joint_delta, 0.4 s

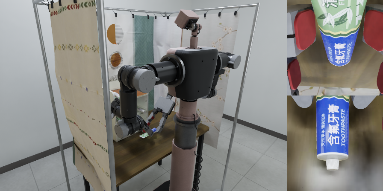R joints -85 97 90 -86 35 92 -93, 301 12 86, -3 66 -75, 100 5 1, 106. L joints -91 -91 -92 92 -37 -93 88, 297 48 58, 0 -61 -79, 100 1 -1, 37. Camera -596 848 805, 72 -60 -34, -64 -77 0

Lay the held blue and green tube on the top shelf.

R503500500522500487486500 L500500500500500500500499
